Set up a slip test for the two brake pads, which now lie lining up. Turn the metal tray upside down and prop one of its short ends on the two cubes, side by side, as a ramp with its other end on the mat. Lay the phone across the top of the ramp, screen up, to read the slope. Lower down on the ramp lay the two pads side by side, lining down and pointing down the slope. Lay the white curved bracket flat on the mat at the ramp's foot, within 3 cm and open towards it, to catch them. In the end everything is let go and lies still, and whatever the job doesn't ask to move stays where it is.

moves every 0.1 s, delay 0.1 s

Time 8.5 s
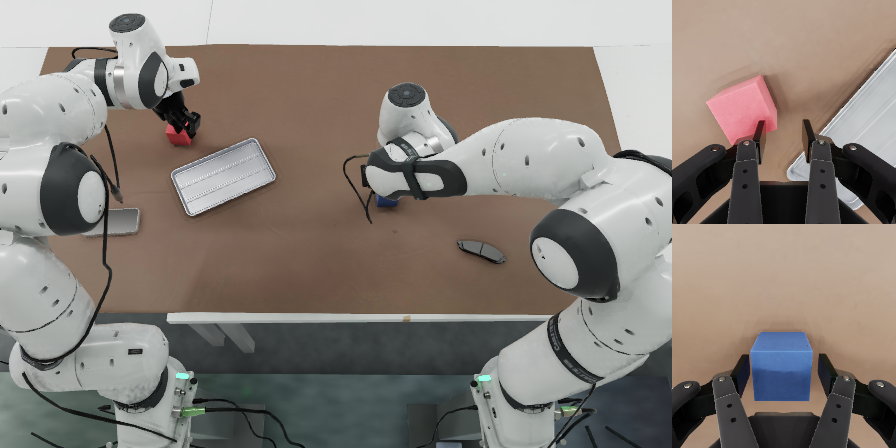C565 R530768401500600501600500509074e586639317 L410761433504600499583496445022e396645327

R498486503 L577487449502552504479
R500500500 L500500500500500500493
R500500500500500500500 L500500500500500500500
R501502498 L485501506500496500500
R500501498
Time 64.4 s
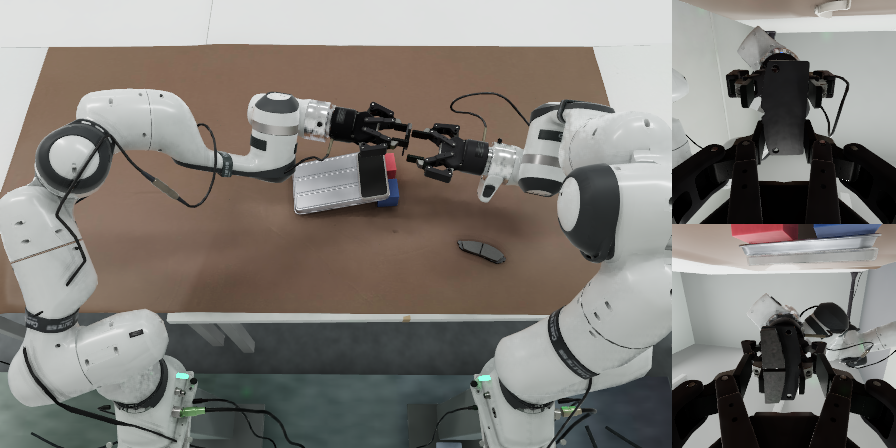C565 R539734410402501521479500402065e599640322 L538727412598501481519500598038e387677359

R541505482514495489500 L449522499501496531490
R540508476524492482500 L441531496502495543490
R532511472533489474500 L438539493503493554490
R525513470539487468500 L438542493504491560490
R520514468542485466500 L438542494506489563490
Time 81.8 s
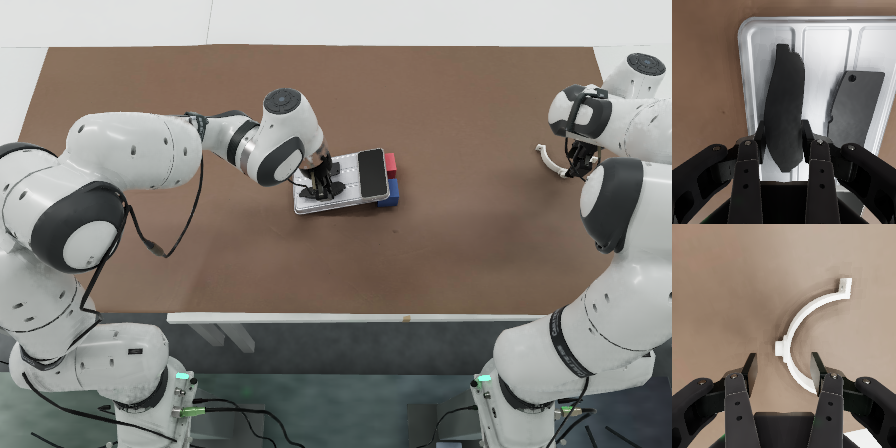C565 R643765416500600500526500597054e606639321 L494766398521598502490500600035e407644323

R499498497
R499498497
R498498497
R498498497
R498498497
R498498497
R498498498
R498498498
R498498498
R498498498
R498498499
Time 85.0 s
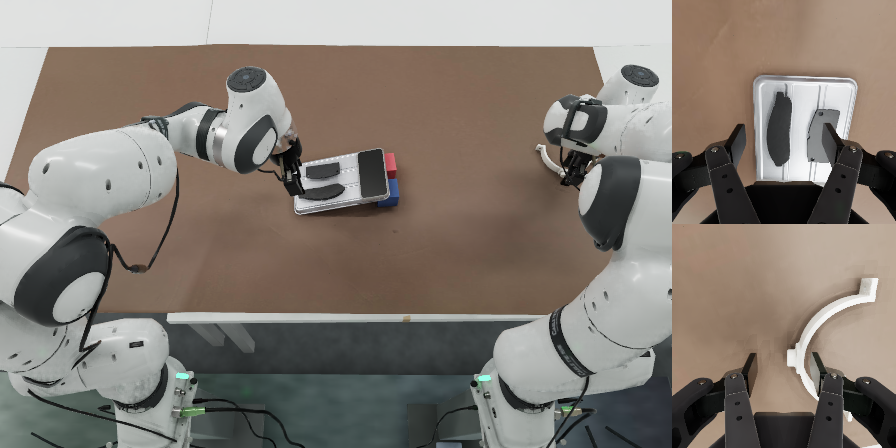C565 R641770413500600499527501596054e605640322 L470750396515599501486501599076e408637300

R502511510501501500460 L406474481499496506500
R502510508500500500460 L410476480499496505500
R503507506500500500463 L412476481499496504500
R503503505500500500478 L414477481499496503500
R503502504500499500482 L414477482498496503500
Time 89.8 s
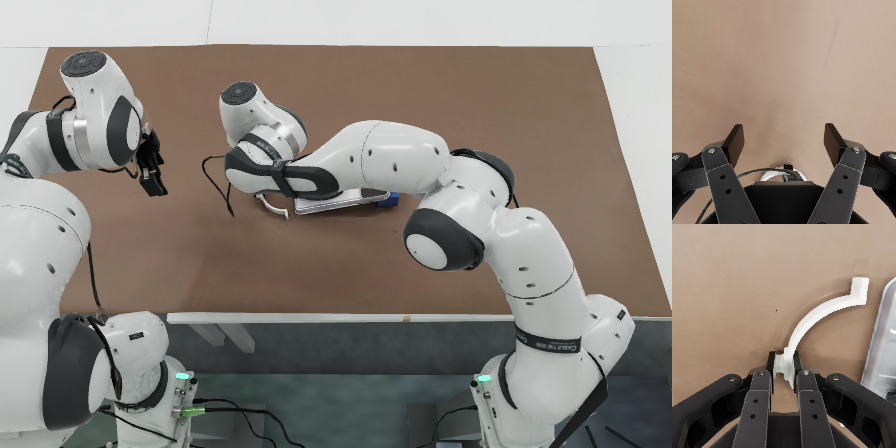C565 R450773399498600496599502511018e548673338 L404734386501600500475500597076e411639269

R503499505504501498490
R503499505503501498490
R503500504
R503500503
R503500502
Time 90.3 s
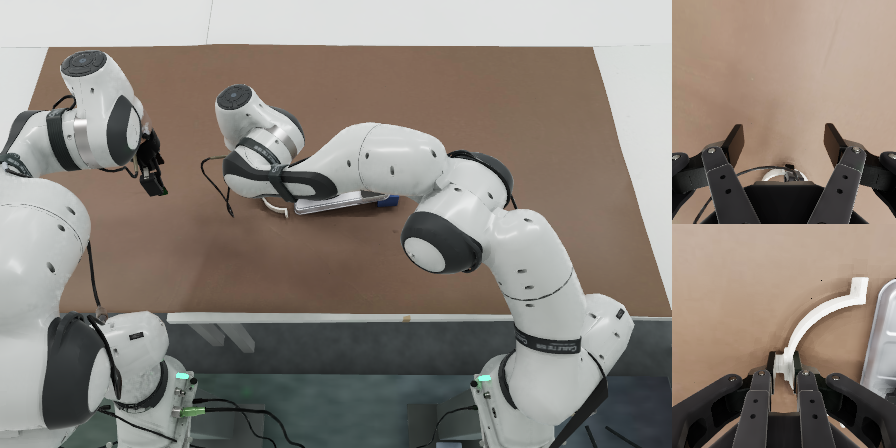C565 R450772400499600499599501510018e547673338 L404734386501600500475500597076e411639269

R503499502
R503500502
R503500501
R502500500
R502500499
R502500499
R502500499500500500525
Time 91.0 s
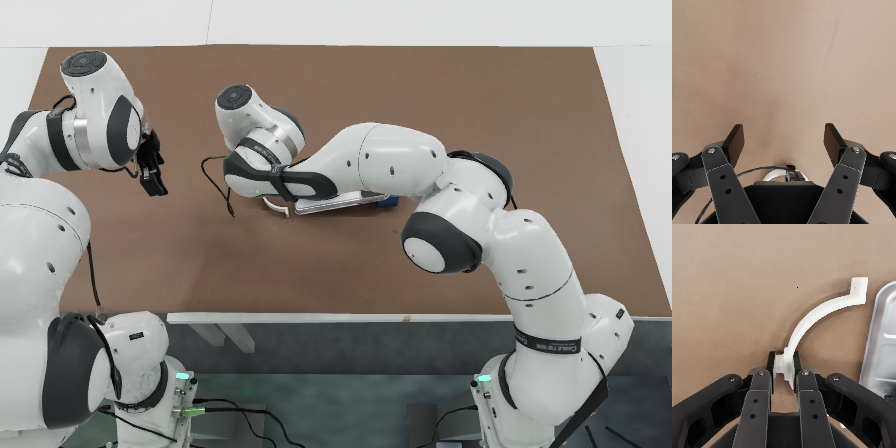C565 R450772401500600500599500510018e547673338 L404734386501600500475500597076e411639269

R502500499500499500525
R502500499500499500525
R500499498500500500516
R497489497
R497481497
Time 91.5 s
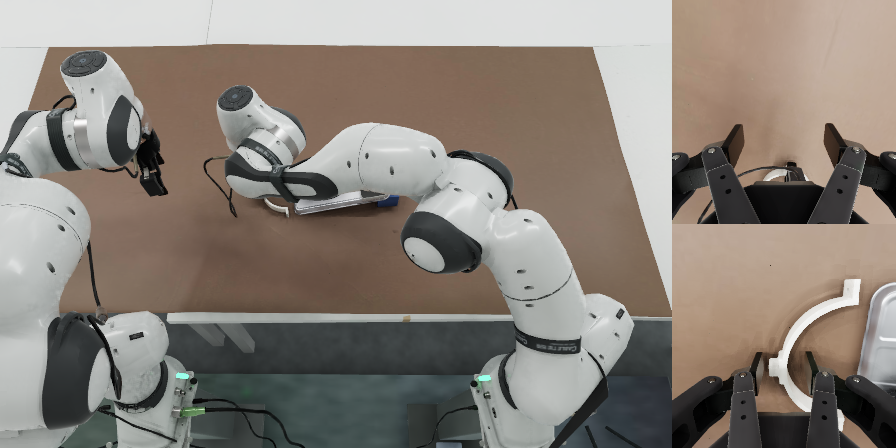C565 R452774401501600500599499510043e548673338 L404734386501600500475500597076e411639269

R505470497500501501500
R515459496499503501500
R541453495499507500533
R566452492498511500533
R589456488497514500531
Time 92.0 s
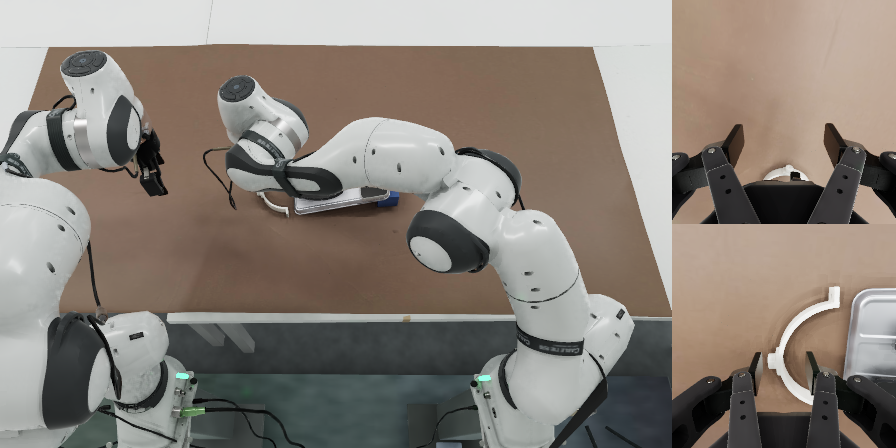C565 R454766404500600503600500507051e551668336 L404734386501600500475500597076e411639269

R601460484497517501519
R606464481497518501507
R606468479498519502500
R603470478498519502500
R601471478498519503500
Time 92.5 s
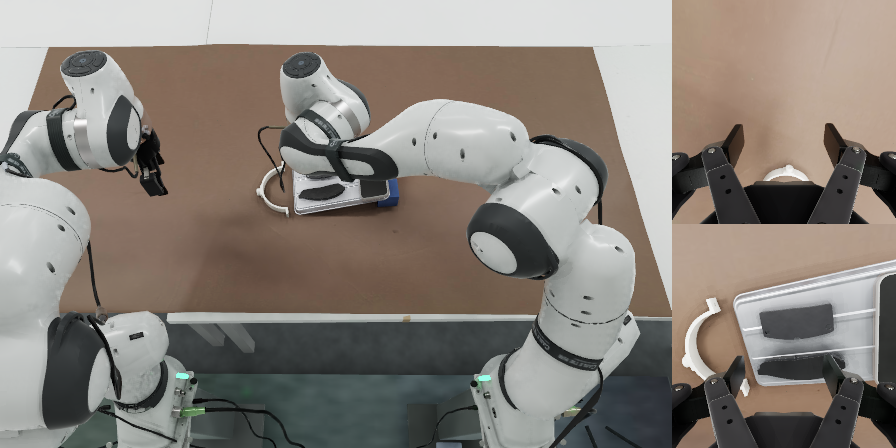C565 R489754405503600502599498487076e570648327 L404734386501600500475500597076e411639269

R599471479499519503500
R597471481499519504500
R595471482499519504500
R593470482500519504500
R592470482500518504500
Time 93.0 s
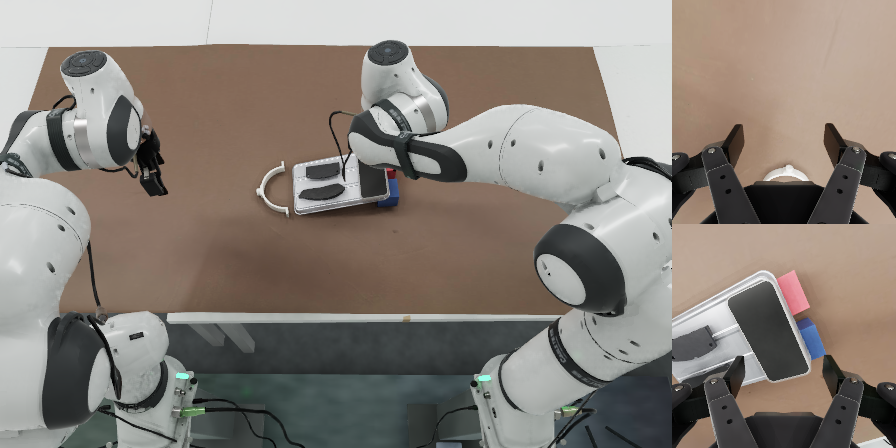C565 R527745404504600501594497465076e587637311 L404734386501600500475500597076e411639269

R591470482499518505500
R582472481499516505500
R573474482499514505500
R551479483499509504500
R535483484499506504500
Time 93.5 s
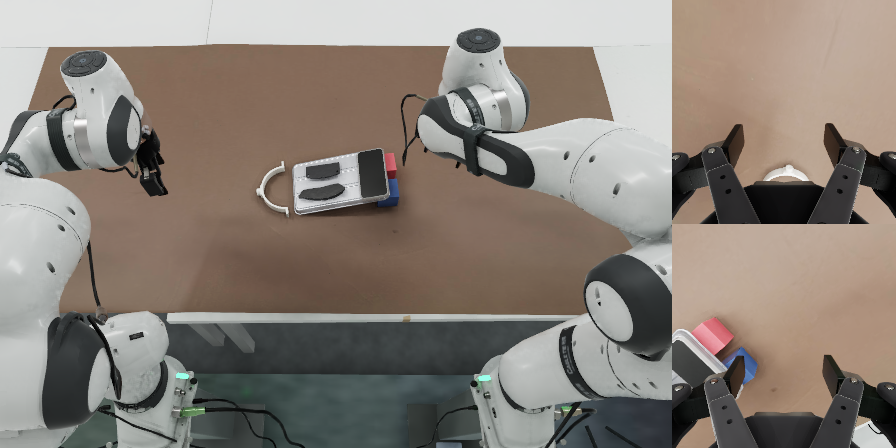C565 R562737403503600501583498444076e598633296 L404734386501600500475500597076e411639269

R517488486499503503500
R507491488499501503500
R501493490499499503500
R500493490499499503500
R500493491499499503500
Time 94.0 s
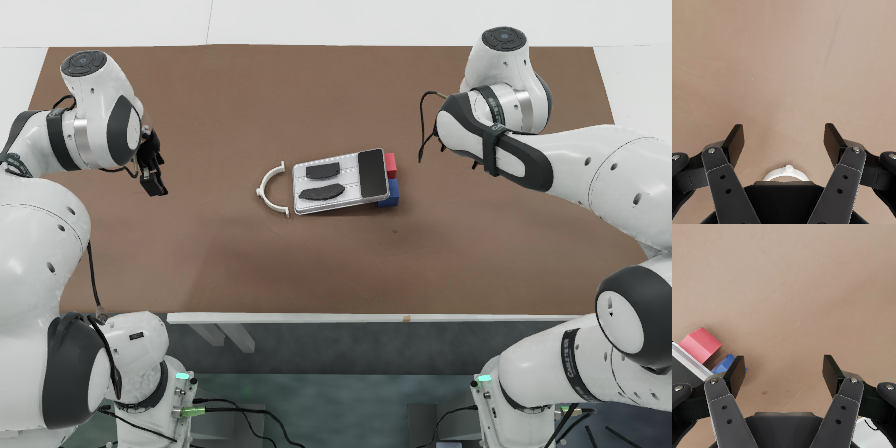C565 R566736402503600501581498442076e601633292 L404734386501600500475500597076e411639269

R500492491499499503500
R500492491499499503500
R500494493
R499496495
R499499497
R498501499
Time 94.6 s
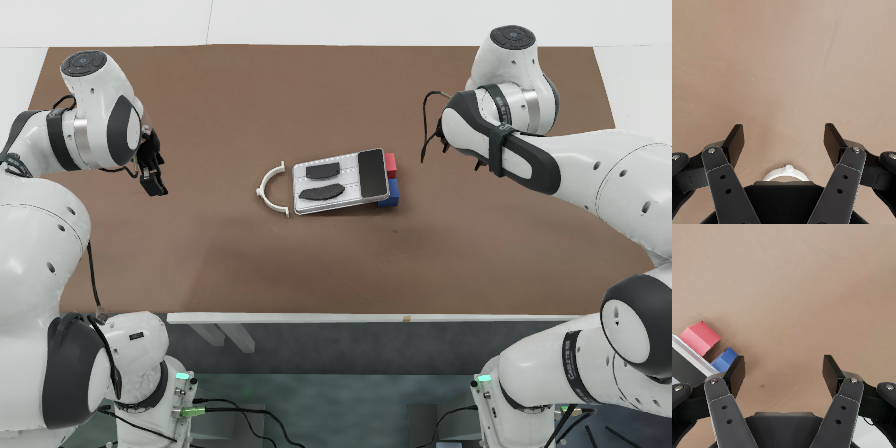C565 R567734400500600500582500442076e601633290 L404734386501600500475500597076e411639269

R498502501
R499502502
R500501503
R500501503
R500501503
R499501503
R499501502
R499501502
R499501502
R499501502
R499501502
R499501503
R499501503
R499501503
R499501503
R499500503
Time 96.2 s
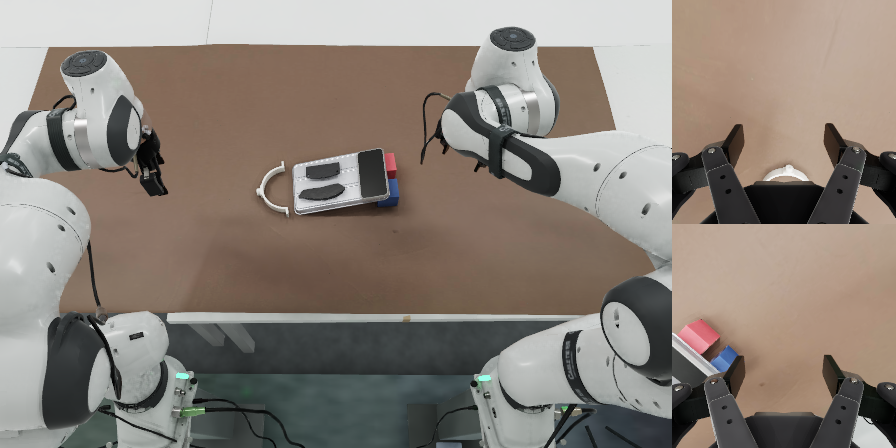C565 R567734399500600500582500442076e601633289 L404734386501600500475500597076e411639269

R499500502
hold
hold
hold
hold
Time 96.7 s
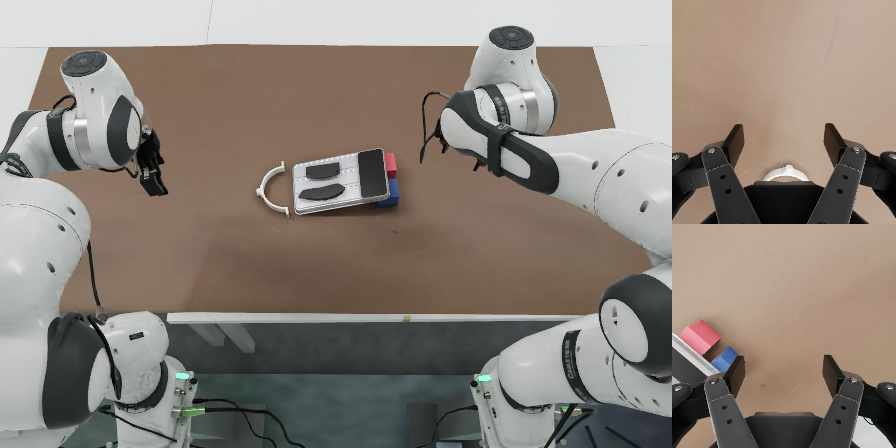C565 R566734400500600500582500442076e601633290 L404734386501600500475500597076e411639269

hold
hold
hold
hold
hold
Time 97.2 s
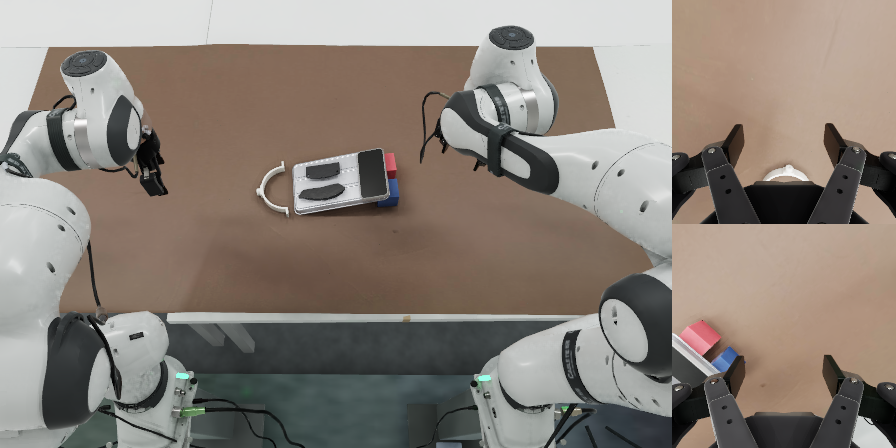C565 R566734400500600500582500442076e601633290 L404734386501600500475500597076e411639269

hold
hold
hold
hold
hold
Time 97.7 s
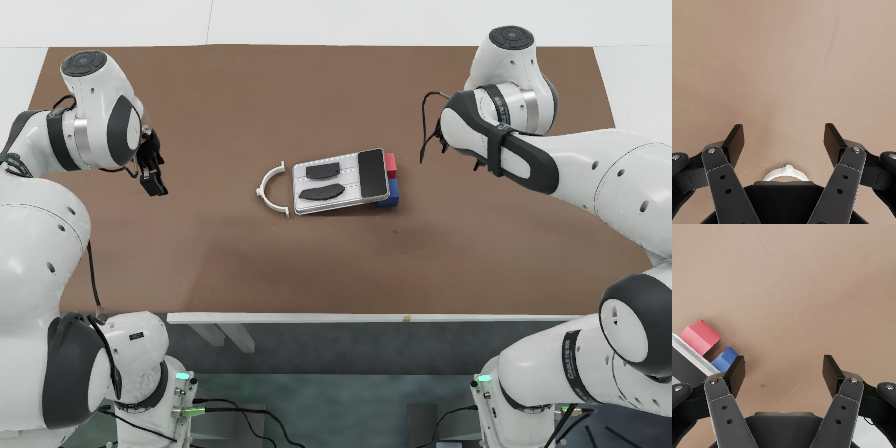C565 R566734400500600500582500442076e601633290 L404734386501600500475500597076e411639269

done
